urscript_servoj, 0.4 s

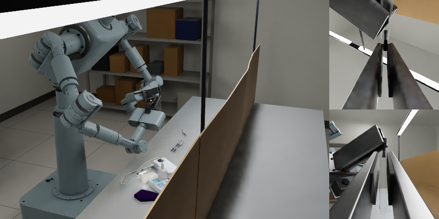R joints 5 56 -8 -79 32 -67 24, 388 -84 298, 9 88 46, 99 -10 1, 9. L joints 12 84 12 -91 88 76 68, 377 -63 337, 80 -44 41, 50 86 -5, 5. Camera 1001 -1676 867, -32 88 -34, 94 34 0
servoj([0.0900, 0.9689, -0.1317, -1.3796, 0.5545, -1.1670, 0.4150]) # right
rq_move(229) # right
servoj([0.2123, 1.4643, 0.2124, -1.5968, 1.5409, 1.3216, 1.1948]) # left
rq_move(241) # left

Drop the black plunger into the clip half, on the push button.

rq_move(245) # right
servoj([0.2167, 1.4662, 0.2169, -1.5894, 1.5457, 1.3263, 1.1901]) # left
rq_move(248) # left
